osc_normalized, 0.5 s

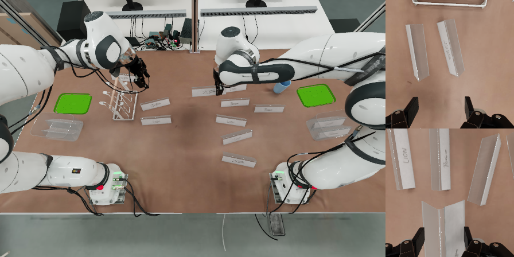R 466 -117 196, -1 -2 -100, -100 -5 1, 61. L 469 270 271, 2 -21 -98, 100 3 1, 70. Camera -53 22 936, 35 1 -94, -1 -100 -1

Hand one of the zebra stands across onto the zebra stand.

[0.012, 0.175, 0.006, 0.000, 0.000, 0.000, 0.53, -0.047, -0.462, 0.033, 0.000, 0.000, 0.000, -0.57]
